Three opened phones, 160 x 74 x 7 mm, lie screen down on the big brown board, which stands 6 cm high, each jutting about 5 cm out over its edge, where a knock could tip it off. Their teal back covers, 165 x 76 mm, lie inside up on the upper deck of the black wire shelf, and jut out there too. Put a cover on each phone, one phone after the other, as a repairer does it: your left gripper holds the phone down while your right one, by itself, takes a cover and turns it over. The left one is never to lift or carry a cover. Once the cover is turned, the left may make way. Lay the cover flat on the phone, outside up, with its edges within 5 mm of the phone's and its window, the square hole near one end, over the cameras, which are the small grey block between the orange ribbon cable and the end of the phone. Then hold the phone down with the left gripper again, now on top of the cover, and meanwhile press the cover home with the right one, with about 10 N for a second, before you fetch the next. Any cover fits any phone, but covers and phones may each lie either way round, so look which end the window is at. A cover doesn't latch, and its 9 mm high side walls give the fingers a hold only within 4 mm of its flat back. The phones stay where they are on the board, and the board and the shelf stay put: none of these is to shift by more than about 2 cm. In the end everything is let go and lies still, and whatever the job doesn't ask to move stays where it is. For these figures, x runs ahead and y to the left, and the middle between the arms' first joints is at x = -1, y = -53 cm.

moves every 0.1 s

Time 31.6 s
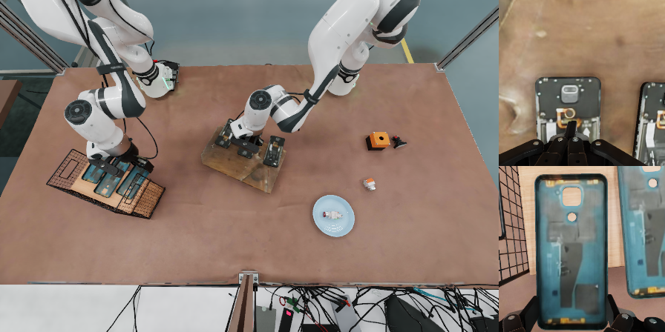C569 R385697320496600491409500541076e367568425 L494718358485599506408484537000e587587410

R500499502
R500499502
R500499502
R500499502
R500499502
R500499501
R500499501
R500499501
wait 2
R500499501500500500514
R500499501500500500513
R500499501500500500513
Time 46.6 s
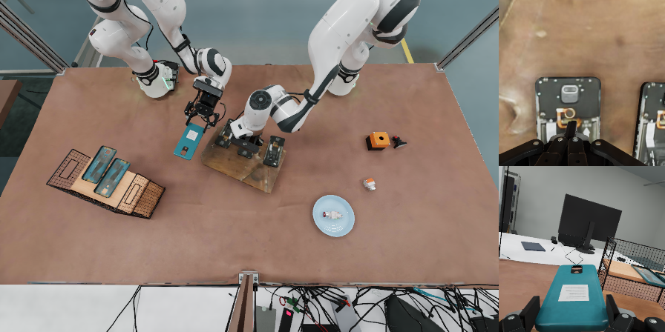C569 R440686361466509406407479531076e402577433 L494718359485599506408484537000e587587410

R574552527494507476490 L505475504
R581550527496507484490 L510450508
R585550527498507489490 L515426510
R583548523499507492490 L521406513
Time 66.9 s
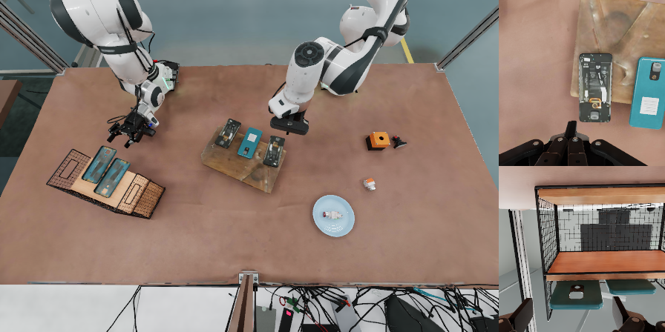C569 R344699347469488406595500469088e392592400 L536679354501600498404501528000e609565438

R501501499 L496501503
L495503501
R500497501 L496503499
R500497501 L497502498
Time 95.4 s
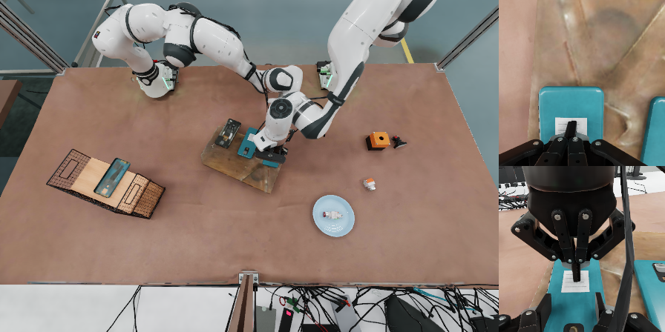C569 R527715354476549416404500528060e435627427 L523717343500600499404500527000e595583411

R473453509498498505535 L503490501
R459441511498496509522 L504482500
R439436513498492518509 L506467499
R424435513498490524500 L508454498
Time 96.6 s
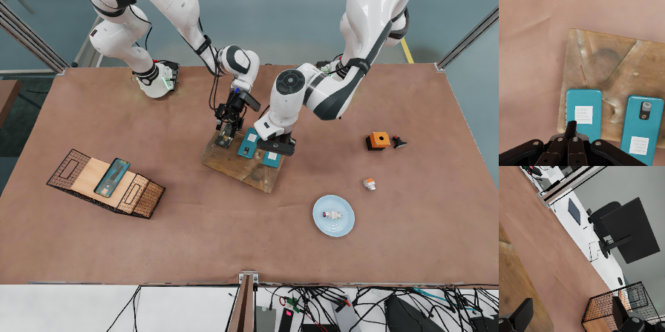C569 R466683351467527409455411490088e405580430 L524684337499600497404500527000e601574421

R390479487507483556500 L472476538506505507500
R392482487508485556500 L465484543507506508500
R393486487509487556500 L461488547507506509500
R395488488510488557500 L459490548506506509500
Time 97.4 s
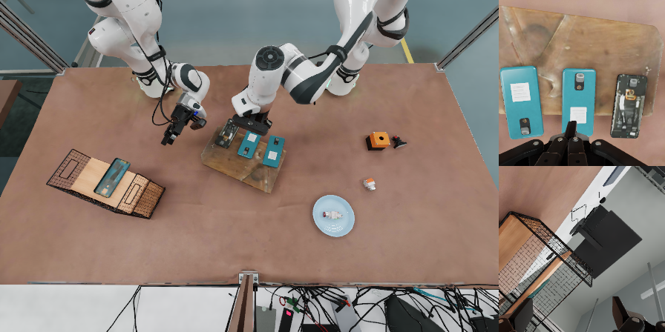C569 R405683339463507407568434468088e389570432 L499679358486599504407485534000e598573424

R409500496509496556500 L455498545506505511500
R414504498508497552500 L456498545506505510500
R426510501506498543500 L457498543505505510500
R436514502504499537500 L457497542505505510500
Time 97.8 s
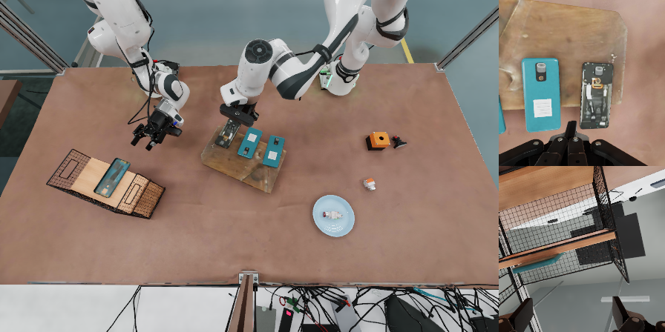C569 R379684336462496408591479464088e387572426 L485680369478597508410477538000e595574424

R452516503502499527500 L461495537505504509500
R463515503500498519500 L466495533505504508500
R476512503500497512500 L473494525505503507500
R483508503499496507500 L479493520504502506500
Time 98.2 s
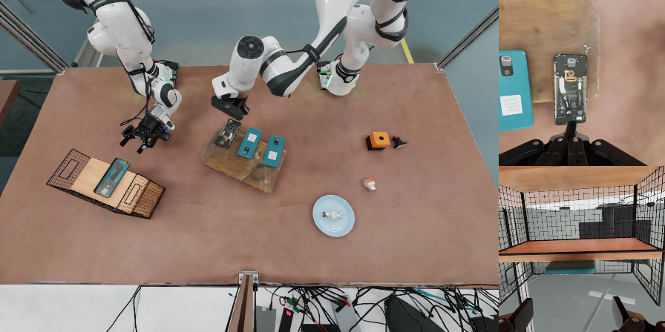C569 R367689337462490408592498462088e391578418 L476681377473596511413471540000e592575424

R491503502499496504500 L486493513504501505500
R496499501498496501500 L491492510503501504500
R499497501498496500500 L494492508503501503500
R500496501498496499500 L495492508503501503500
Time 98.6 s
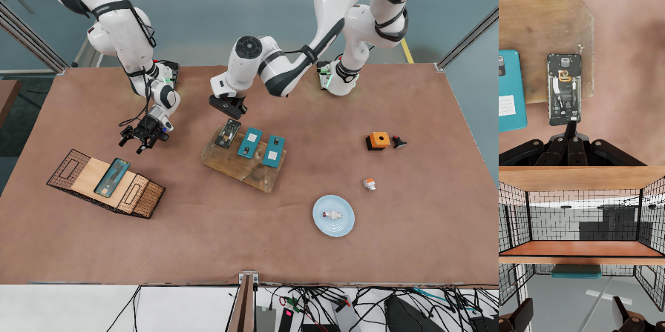C569 R365690337462489408592501462088e392579416 L474681378472595511414470540000e592576424

R500497501498496499500 L495492508503501503500
R500497501498496499500 L496493509503501503500
R498498502499497499500 L497494507502501503500
R497499503 L500495504
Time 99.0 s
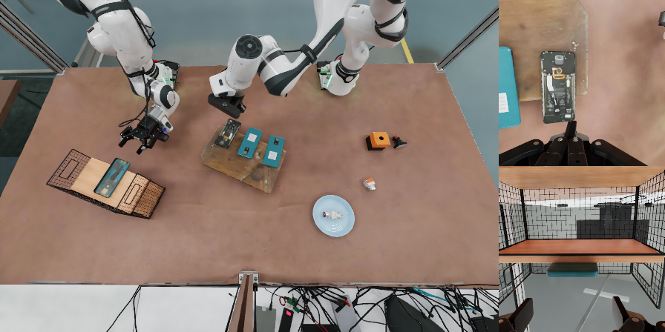C569 R366689336464488407593500464088e392579415 L472680380470594514414467540000e592576424

R497499504 L502496501
R499499503 L503497500
R500499502 L504498499
L504498500
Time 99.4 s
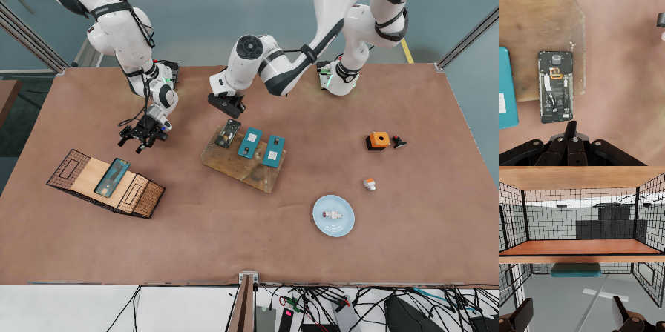C569 R365690337465489407594500465088e392579415 L472679380469594514415466540000e592576424

R501498500 L504498500
R501498500 L504499501
R501498500 L504500502
R501498500 L504501502
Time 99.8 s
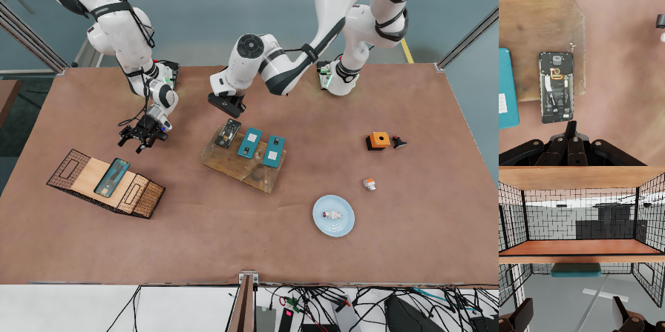C569 R365690337465489407594500465088e392579415 L472679380469594514415466540000e592575424

R501498500 L503502502
R501498500 L502501501
R501498500
R501498500
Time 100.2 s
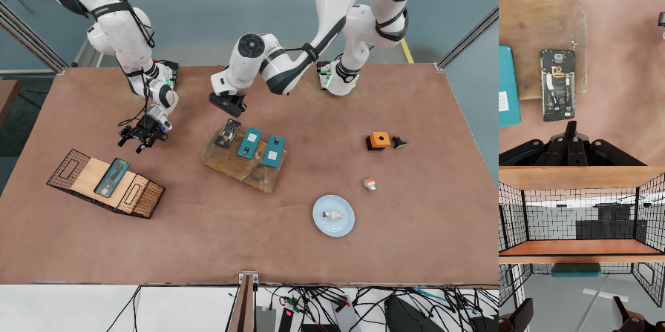C569 R365690337465489407594500465088e392579415 L473679380469594514415467540000e592575425

R501498500
R501498500
R501498500
R501498500
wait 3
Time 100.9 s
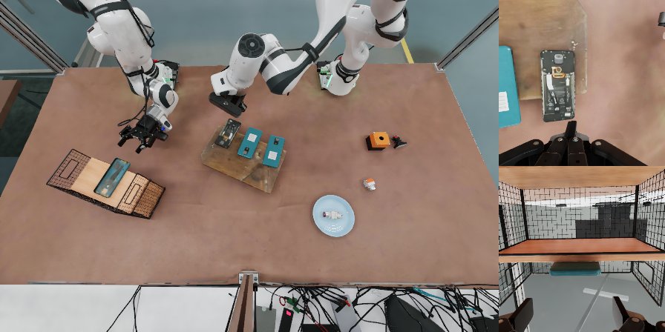C569 R365689337465488407594499465088e391579415 L473679380469594513415467540000e592575425

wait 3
R500502500 L497509497
R500502499 L494517494
R499504497 L488538487
R498505495 L482558481
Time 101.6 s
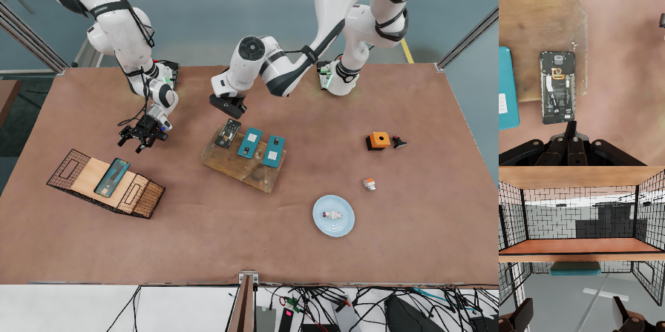C569 R365689337465488407594499465088e391579416 L473682379468594513415466539000e591577423

R497508491 L478574477
R496510488 L475583476
R494513486 L476576480
R494516483 L478566484
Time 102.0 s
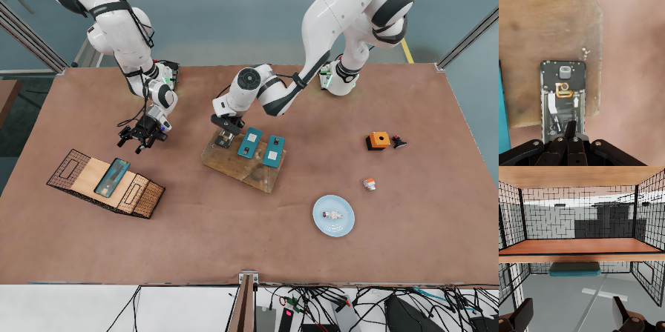C569 R365689336466488407594499466088e391579415 L469703375468594515415465538000e585586414

R493518481 L483550488
R492520480 L488537491498502498500
R491521478 L491525492497502498500
R490522477 L493519493497502498500
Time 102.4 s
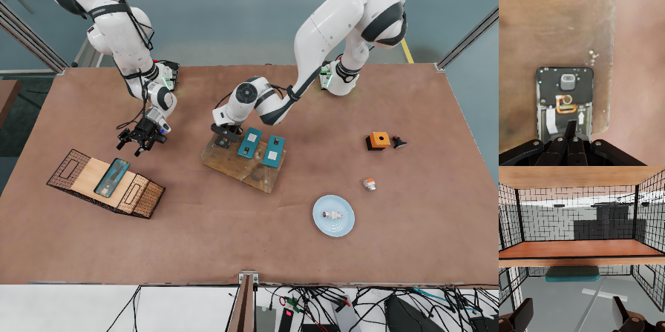C569 R364690333466488407594499466088e391580414 L468712374468593516415464537000e581592410

R489521475 L493515493497502498500
R488520475 L494515494497502498500
R487518474 L494515494497502498500
R487517474 L494516494497502498500
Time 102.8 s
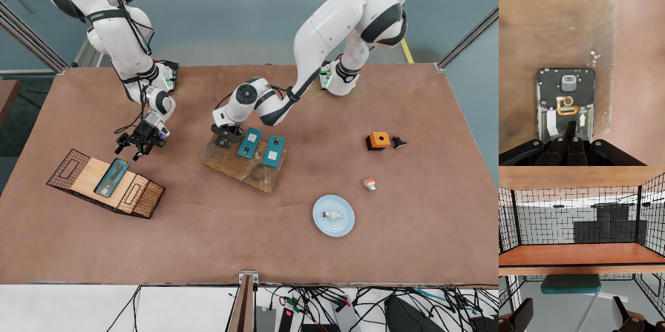C569 R362691328466489407594499466088e391581412 L468713374468593516415464537000e581593410

R488516476 L493517494497502498500
R489516478 L493517494497502498500
R490516481 L493517494497502498500
R492516483 L493517494497502498500
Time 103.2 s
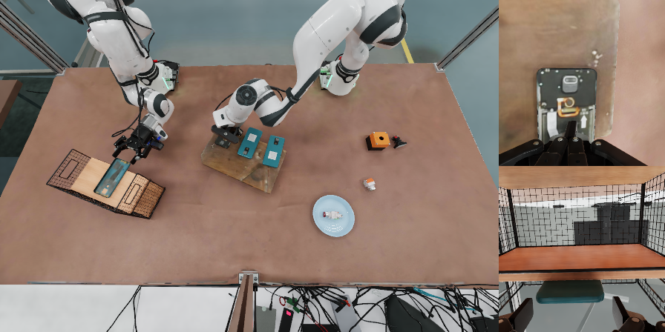C569 R361691325466489407594498466088e390582411 L467715374468593516414464537000e580593409

R493516486 L494516494497502498500
R494516488 L494515494497502498500
R494516489 L494514494497502498500
R494516489 L494513494496502498500
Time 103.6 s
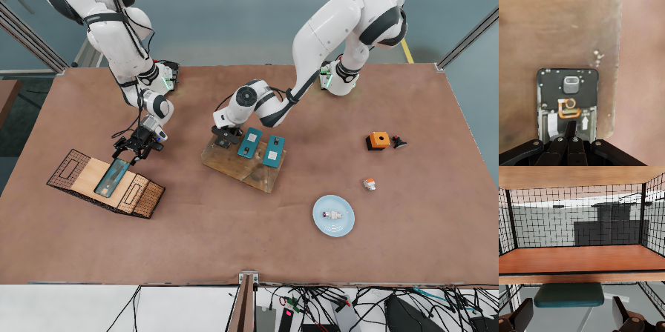C569 R361691323465488407594498465088e390583410 L468716374468593516414464538000e580594409

R494515491 L493512494496502498500
R495513494 L493511496497501499500
R497510498 L494508498
R499505500 L498505498
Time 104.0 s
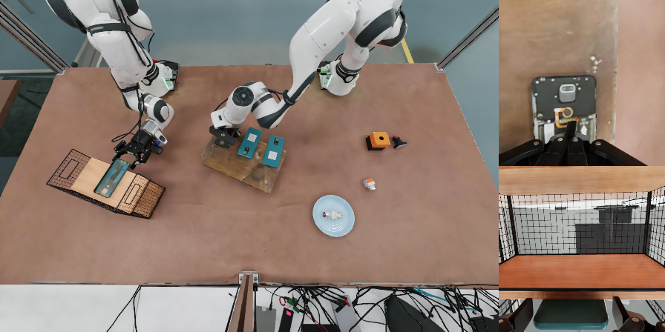C569 R359695321465489407593500465088e391586406 L465717372469594514415466541000e578596409

L501505499
R501496502 L502505500
R501495502 L503505500
R501495502 L503505500
R501495502 L503505500
R501495502 L503505500
R501495502 L503505500
R501495502 L503505500
R501495502 L503505500
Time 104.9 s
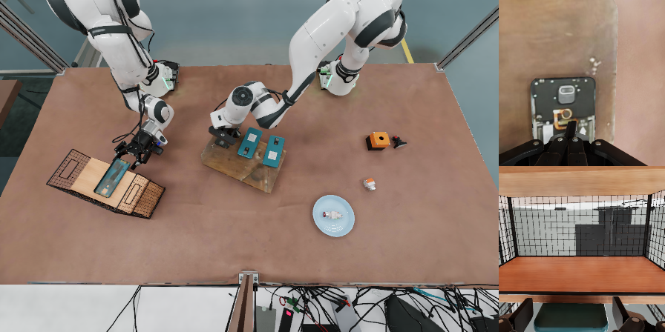C569 R359696321465489407594500465088e392587406 L465717372469594513415466540000e578596409

R501495502 L503505500
R501496503 L503505500
R500498503 L503505500
R500499504 L503505500
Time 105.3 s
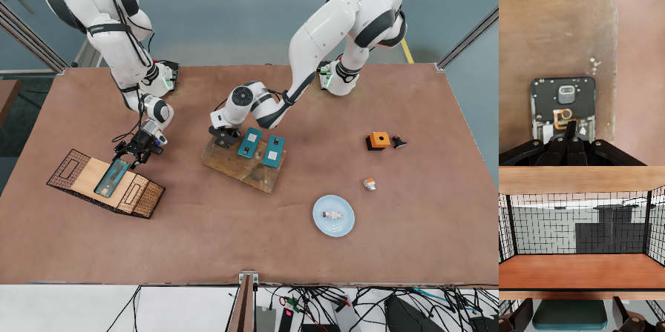C569 R359695321465488407594500465088e391586406 L465717372469594513415466540000e578596409

R500500503 L503505500
L503505500
L503505500
L503505500
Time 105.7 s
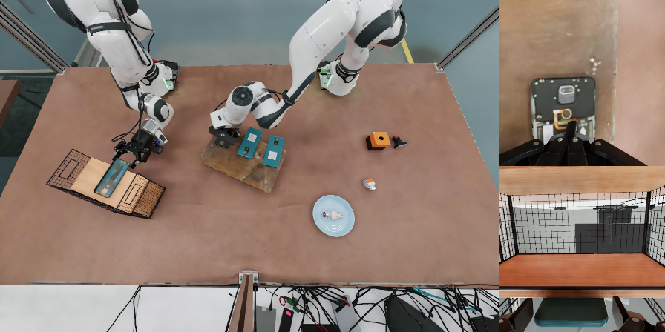C569 R359695322465489407594500465088e391585407 L465717372469594513415466540000e578596409

L503505500
L503505500
R500500499499500500460 L503505500
R500500499499500500460 L503505500
R500501499499500500460 L503505500
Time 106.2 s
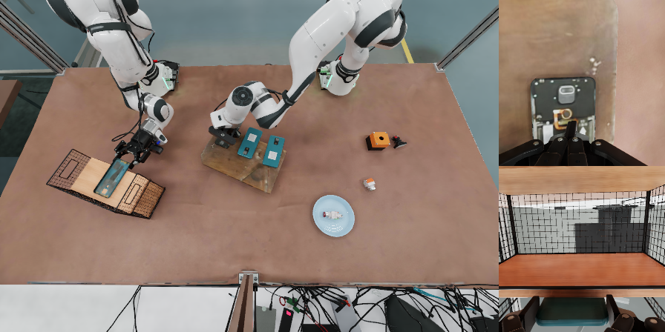C569 R359695321465489407594499465077e391585407 L465717372469594513415466540000e578596409

R500501499500500500460 L503505500
R500501499500500501460 L503505500
R500501499500500501460 L503505500
L503505500
L503505500
L503505500
L503505500
L503505500
L503505500
R500500500 L503505500
R501498501 L503505500
R505494506500500499490 L503505500
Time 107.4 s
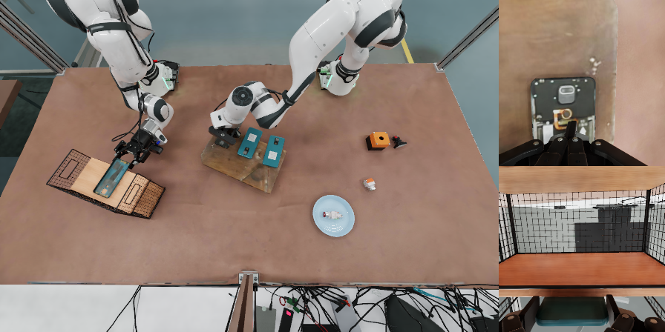C569 R359694321465488407594499465077e391585407 L465717372469594513415466540000e578596409

R509490511499500498490 L503505500
R516483521498500495490 L503505500
R522477530498500492490 L503505500
R530472542497501487490 L503505500
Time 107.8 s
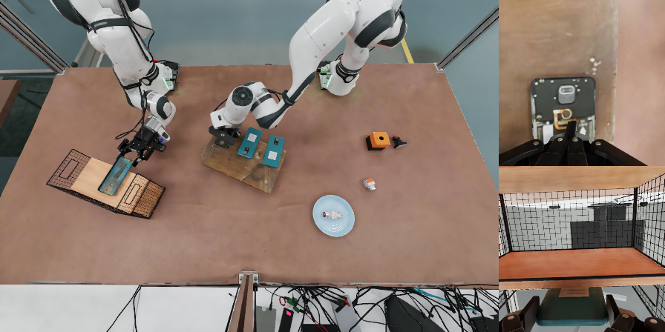C569 R365693325467488406594496467077e393583410 L465717372469594513415466540000e578596409

R536468551496501484490 L503505500
R540466556495501481490 L503505500
R542466558494500480490 L503505500
R539468554492500475490 L503505500
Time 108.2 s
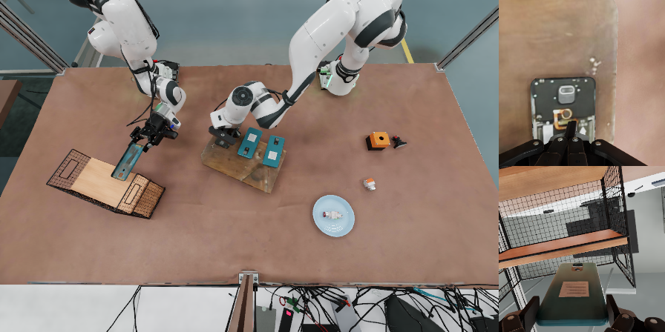C569 R379686339466489406593479469077e393576422 L465717372469594513415466540000e578596409

R536471550491499470490 L503505500
R532476541488499462490 L503505500
R528479535487500455490 L503505500
R524485527485500447490 L503505500
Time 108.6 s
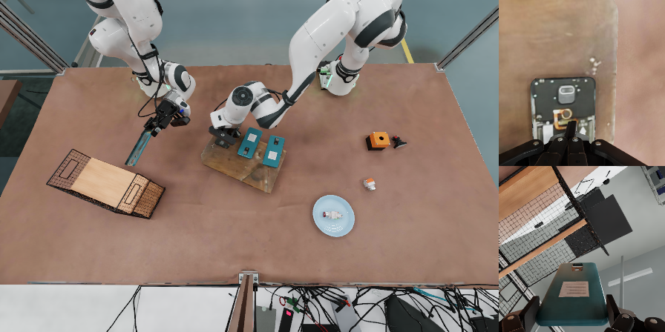C569 R390680350466490406579443477077e391571432 L465717372469594513415466540000e578596409

R522490522484500440490 L503505500
R522494518482501436490 L503505500
R523497516482501434490 L503505500
R525500514481502433490 L503505500
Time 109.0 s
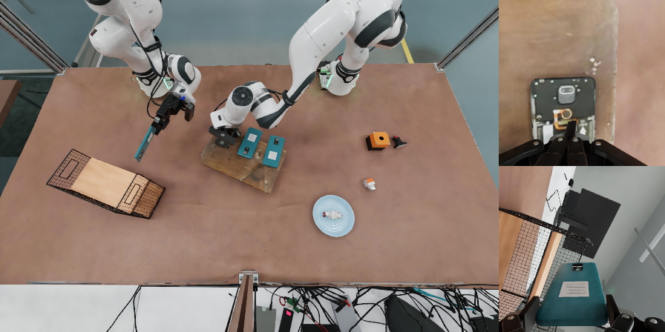C569 R397679355464495407529405494077e389569438 L465717372469594513415466540000e578596409

R526503514481503433490 L503505500
R526507514481505433490 L503505500
R527509515481505433490 L503505500
R528513515480506433490 L503505500
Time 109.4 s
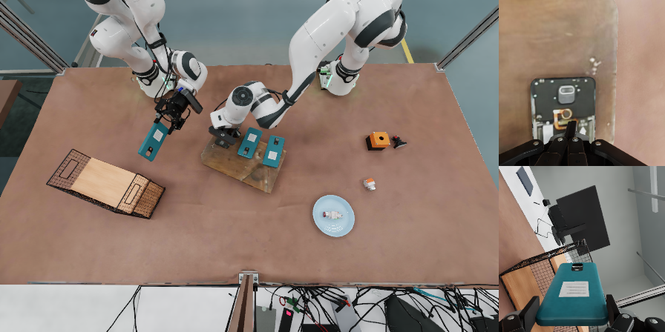C569 R405681358462500407463408515077e389568440 L465717372469594513415466540000e578596409

R528516515480507433490 L503505500
R531522519482508439490 L503505500
R533528522484508444490 L503505500
R540535529488508455490 L503502500
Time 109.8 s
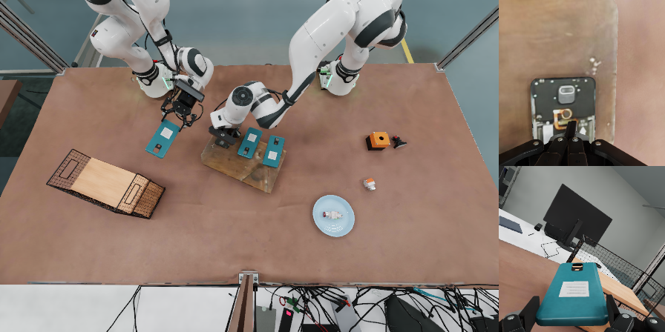C569 R413684362461506408418452531077e392569441 L465717372469594513415466540000e578596409

R545540534490507463490 L503500500
R554544540494506474490e552534479 L505485503
R561544543495506482490e558541480 L507470505
R568544543497506487490 L512445510
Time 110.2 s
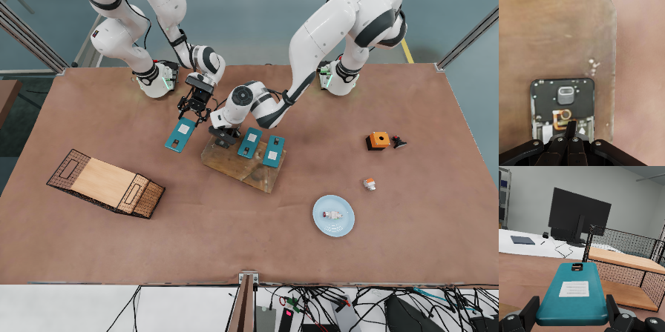C569 R428692373463510408409478535077e403576439 L465716372468594513415466540000e578595410

R572544542498507489490 L517421517
R573541537498507489490 L524406523
R572538533497508489490 L532401527502500498500
R566534526497508489490 L535416527503500498500
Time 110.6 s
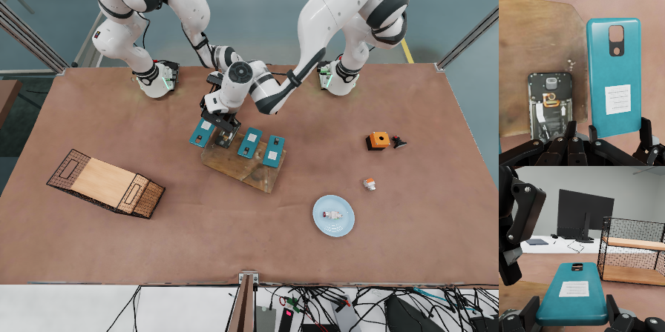C569 R451700382464510407407489535077e418588438 L465692374468594511415466541000e584585416

R561531522498508490490 L535435526503500498500
R552528517499508491490e535544508 L529461522503500498500
R545525513500508493490e530539510 L523481519504500499500
R536521511500507494490 L518493516504499499500
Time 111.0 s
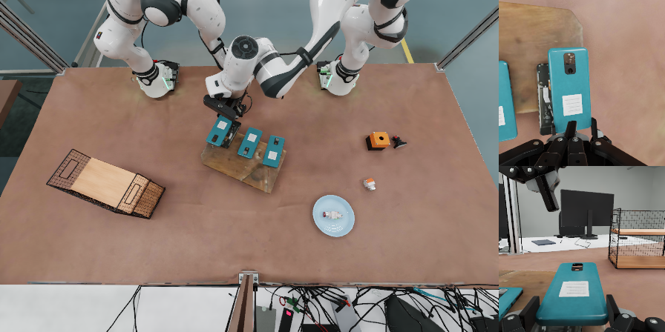C569 R467706386463510408407498537077e427599440 L469680376469595510415468542000e589578422

R530519510500506496490 L516497515505499499500
R520516509501506497490 L514496514504500499500
R514515507502506499490 L513494513504500500500
R507512506503506499490 L512493513504500500500
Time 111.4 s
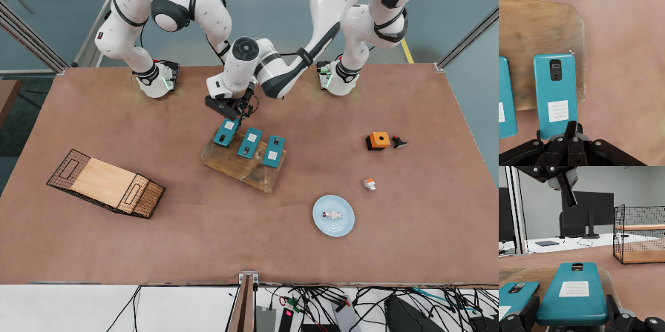C569 R474709387462509408408501538077e431605441 L470681378469594512415467540000e590577423

R503510505503505500490 L512493511503500500500
R500508506503505500490 L511493507
R499507506503504500490 L508494504
R499507506503504501490 L504497502
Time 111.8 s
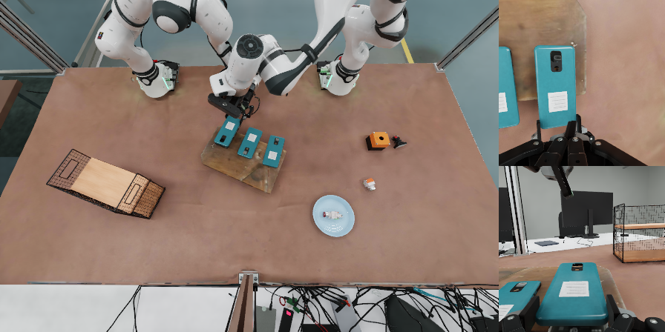C569 R475709387461509408408502539077e432606441 L473679380469594514414467539000e592575424

R498507506503504501490
R499506506503504501490 L498502500
R500505504502503500490 L497502499
R501503502 L497502499
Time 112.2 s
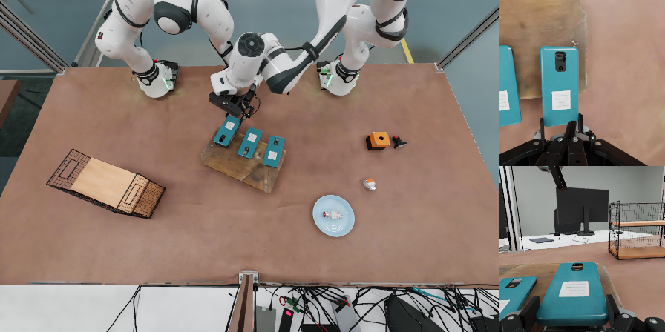C569 R475711388458511410409501542077e432607442 L473678380470594514415467540000e592575425

L497501498
L497501498
L497501498
L497501498
L497501498
L497501498
L497501498
L496501498
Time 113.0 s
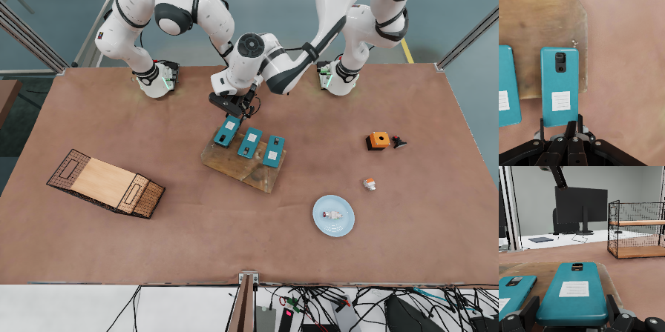C569 R475711388458511410409501543077e433607442 L473679380470594514415467540000e592575425

L496500498
L497500499
L497500499
hold
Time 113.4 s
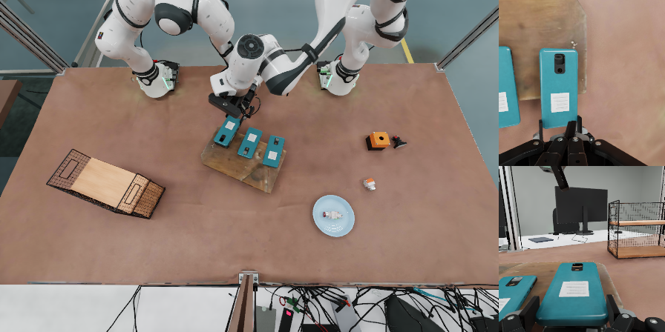C569 R475711388458511410409501543077e433607441 L473679380469594514415466540000e592575424

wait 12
R499500500
R499501500
R499504501
R500507501500499500490
R500511501
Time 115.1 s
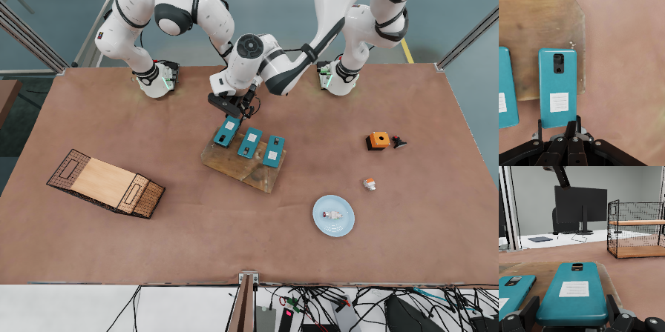C569 R475711388458512410410500543077e433607441 L472679380469594514415466540000e592575424

R500514501e505506508
R501517501500498500490e506508509
R502518501
R502516501
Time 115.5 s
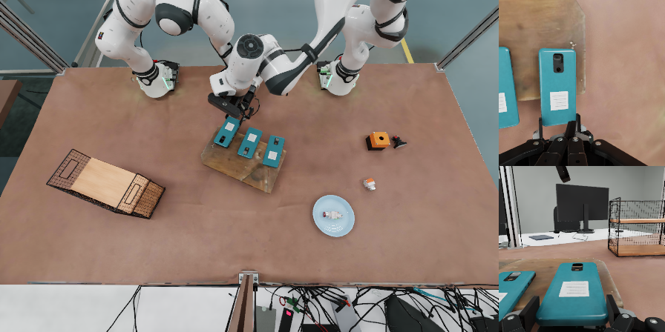C569 R474714388458512410409499542077e433608442 L472679380469594514415466540000e592575424

R502515502
R503513501
R503511501
R504510500e505506513
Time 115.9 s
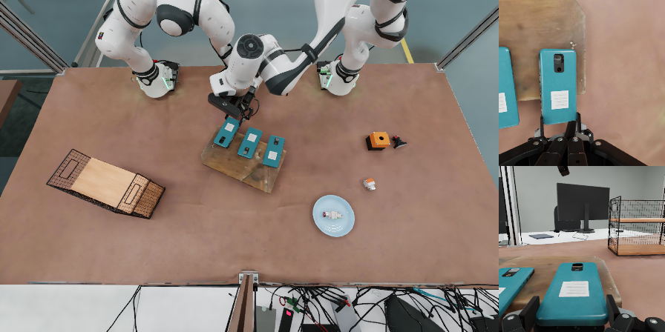C569 R474715388459512410409498541077e433609442 L472679380469594514415466540000e592575424

R504509500e505506513
R504508501
R505506502
R504505502
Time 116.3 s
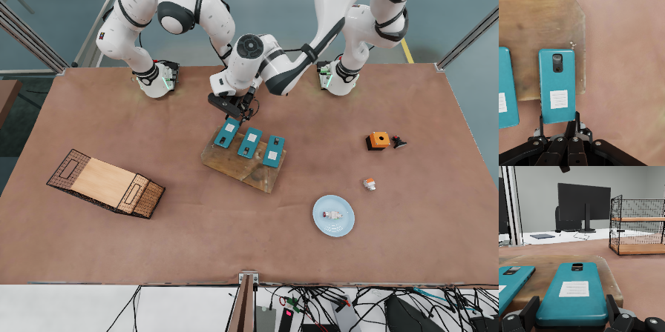C569 R474716388460512409409499541077e434609444 L472679380469594514415466540000e592575424

R503505501
R502504500
R501503499
R501502499
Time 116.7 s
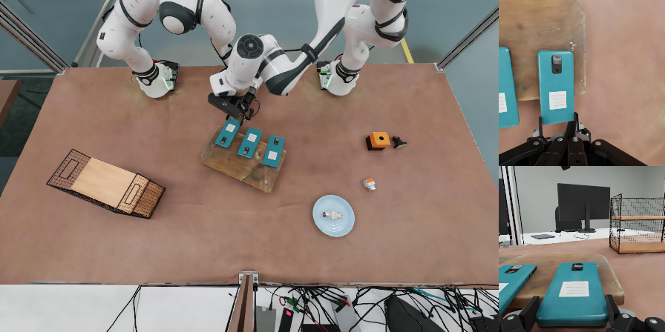C569 R475717389459511409409500541077e435610445 L472679380469594514415466540000e592575424

hold
hold
hold
hold
hold
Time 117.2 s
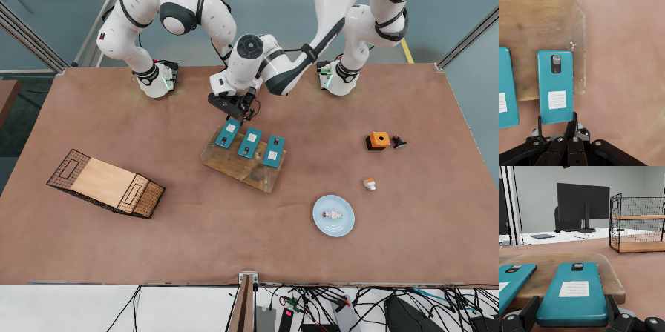C569 R475717388459511409409500541077e435611445 L472679380469594514415466540000e592576424

R499499500500500500514 L498508496
R499499500500500500512 L495516493
R499499500500500500512 L488536485
R499499500500500500509 L482553478
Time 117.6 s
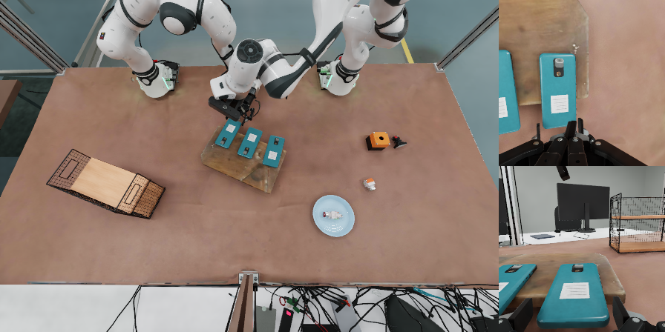C569 R475717388459511409409500541089e435611446 L472684378470594513415467540000e590578422

R499497500 L476565474
R499496500e499494508 L473570473
R499492500e497491510 L475564478
R500487500 L479555483
